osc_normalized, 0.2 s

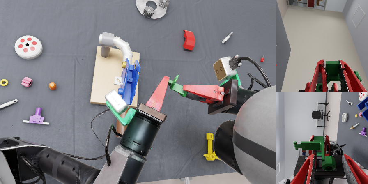R 273 -10 328, 28 95 -16, 7 -18 -98, 33. L 291 40 334, 85 -50 14, -6 18 98, 17. Camera 153 198 700, 31 -25 -92, -10 -97 24

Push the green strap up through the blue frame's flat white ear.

[0.000, 0.013, 0.002, 0.000, 0.000, 0.000, 0.25, 0.000, 0.000, 0.000, 0.000, 0.000, 0.000, 1.00]
